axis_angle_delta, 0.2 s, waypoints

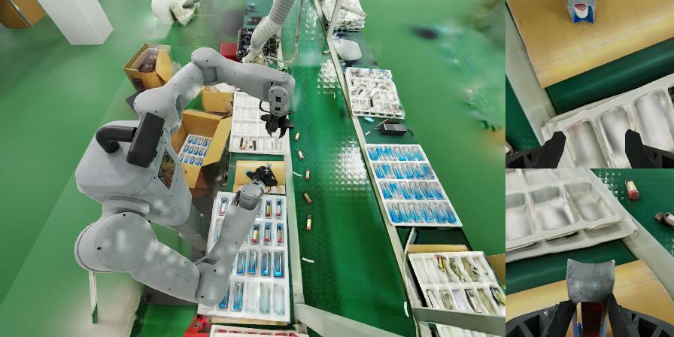R 373 227 74, 33 83 -46, 93 -37 -1, 24. L 406 325 197, 0 0 -100, -93 38 0, 40. Camera 307 -283 917, -1 52 -86, 100 0 -1

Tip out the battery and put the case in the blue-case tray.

right position: 0.5 1.1 0.6; rotation: -0.95 0.31 0.00 8.4; gripper: 1.3
left position: -0.2 0.0 -0.2; rotation: -0.65 0.76 -0.01 0.6; gripper: 4.0
